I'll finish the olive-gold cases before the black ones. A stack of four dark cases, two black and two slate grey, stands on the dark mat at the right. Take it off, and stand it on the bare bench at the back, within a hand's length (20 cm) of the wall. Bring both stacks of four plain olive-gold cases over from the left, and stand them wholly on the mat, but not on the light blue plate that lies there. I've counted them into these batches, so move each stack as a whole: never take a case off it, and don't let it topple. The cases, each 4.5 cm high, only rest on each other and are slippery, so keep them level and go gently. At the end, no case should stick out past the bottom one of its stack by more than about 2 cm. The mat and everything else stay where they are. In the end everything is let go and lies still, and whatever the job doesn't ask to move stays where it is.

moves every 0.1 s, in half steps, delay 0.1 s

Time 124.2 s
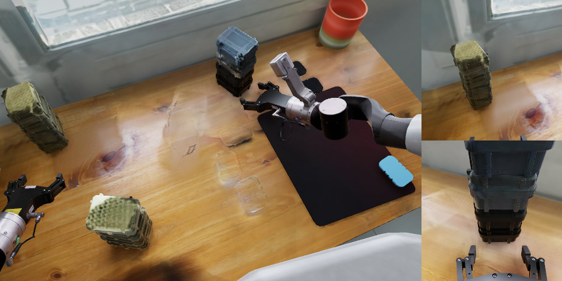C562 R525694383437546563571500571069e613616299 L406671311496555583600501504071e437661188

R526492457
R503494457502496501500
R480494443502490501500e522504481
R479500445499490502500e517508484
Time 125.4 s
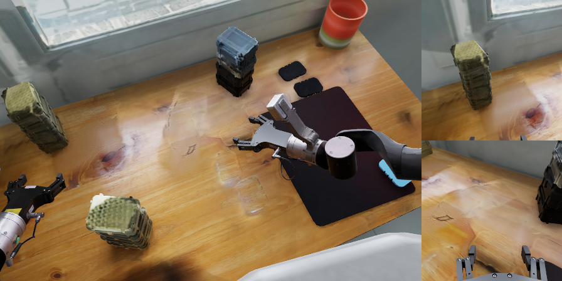C562 R516693352426544552557499582069e622615293 L406671311496555583600501504071e437661188

R473502455499492502500e502516492
R469502446499490502500
R462502434499488502500
R473502455500492500500
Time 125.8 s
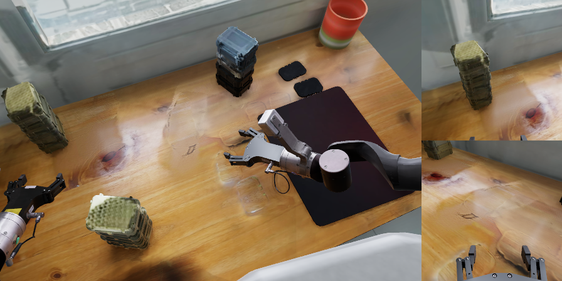C562 R509693342423542547552500586069e622618292 L406671311496555583600501504071e437661188

R473502454500490500500
R467502446500488500500
R460504433498488501500
R473504454499492502500
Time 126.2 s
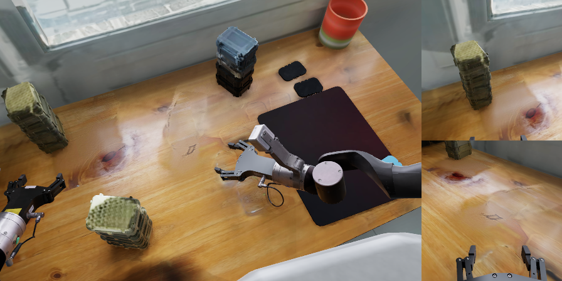C562 R503692332419541542546499589069e620619293 L406671311496555583600501504071e437661188

R473504454499490502500
R467504446500490500500
R460502433499488502500e488526497
R474502452499490502500e496522493
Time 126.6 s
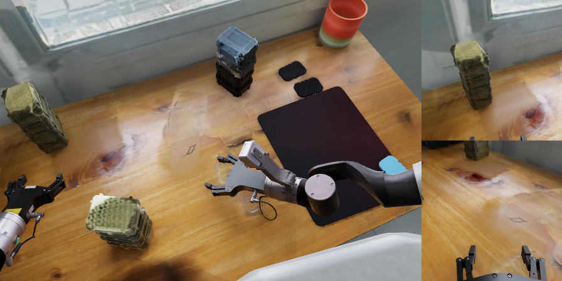C562 R496693322416540536539499592069e618622294 L406671311496555583600501504071e437661188

R474502456498492501500
R467502446500490500500
R458500433499486502500
R473504454498490501500
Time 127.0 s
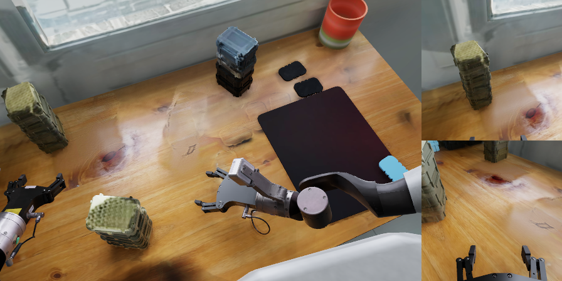C562 R490693311413539530533500594069e615626294 L406671311496555583600501504071e437661188

R474502456500492500500
R467502444502490501500
R459502429499486502500
R475504454498492501500e487522494
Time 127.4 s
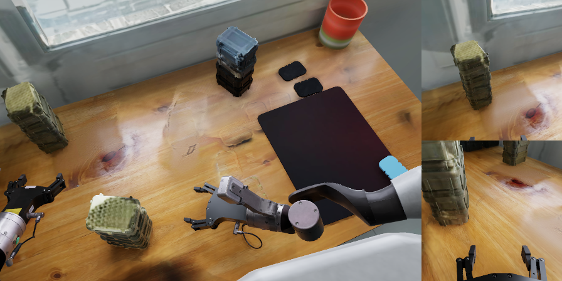C562 R483693301411538524526499597069e611629294 L406671311496555583600501504071e437661188

R479502461498494499500e490522491
R477502463500492500500
R475498460499492502500
R481500470499494502500
